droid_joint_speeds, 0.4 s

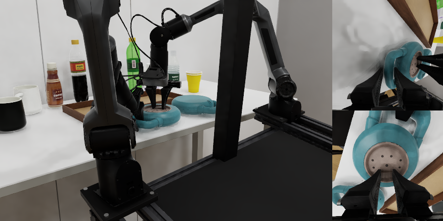R joints 49 112 -83 -2 63 -75, 259 -17 51, 1 0 -100, 82 57 1, 26. L joints -31 80 -25 -77 15 19, 216 100 24, 29 -56 -78, 25 -74 63, 28. Camera -533 597 315, 75 -61 -27, -63 -77 0

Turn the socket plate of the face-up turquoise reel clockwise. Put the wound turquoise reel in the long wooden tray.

[0.06, -0.10, 0.12, 0.02, 0.02, 1.82, 0.86, 0.00, 0.00, 0.00, 0.00, 0.00, 0.00, 1.00]
